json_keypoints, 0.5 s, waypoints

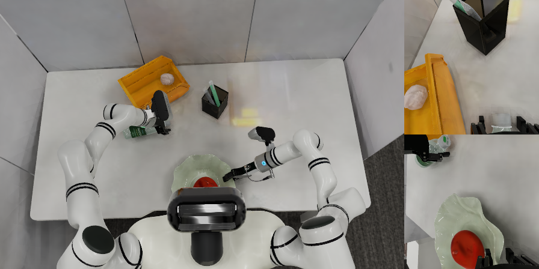R 250 -91 46, -14 68 -72, 13 -71 -70, 28. L 474 134 34, 27 -32 -91, -95 -22 -21, 57. Camera -37 1 1313, 34 0 -94, -4 -100 -1
{"right": {"points": [267.0, -172.6, 131.9, 247.0, -73.7, 62.6, 253.5, -107.8, 28.9]}, "left": {"points": [442.0, 172.2, 143.3, 437.4, 125.9, 26.2, 511.0, 142.6, 42.1]}}

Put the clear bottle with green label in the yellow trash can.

{"right": {"points": [266.9, -166.5, 129.4, 249.0, -77.6, 50.2, 251.8, -91.7, 36.3]}, "left": {"points": [443.4, 166.7, 139.8, 448.1, 121.8, 25.0, 502.7, 134.1, 36.6]}}
